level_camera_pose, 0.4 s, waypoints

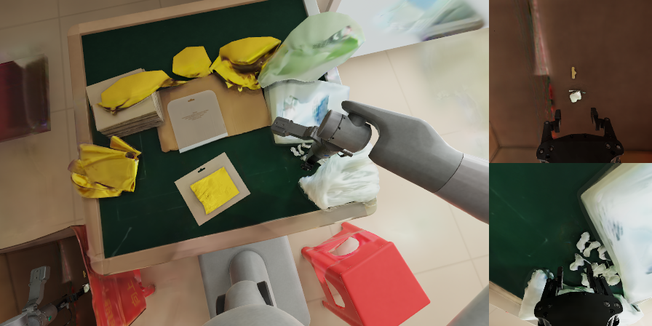R 196 659 141, 1 100 0, 45 0 89, 40. L -659 885 -337, -20 98 3, 93 18 34, 51. Camera 703, -1 98 19, 100 1 0
R549665285501600500545500589040 L335721166480598503593518534051

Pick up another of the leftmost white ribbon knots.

R549673285500600500550500587039 L335721166480598503592518534052
